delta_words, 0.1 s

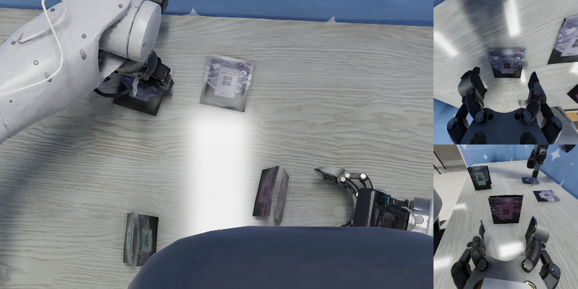R 145 966 76, -95 22 22, 22 0 97, 92. L -127 988 281, 0 100 0, 95 0 -31, 93. Camera 1030, 0 99 17, 100 0 0

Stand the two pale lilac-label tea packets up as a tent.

R right 0 open 1 L right 1 down 7 open 1
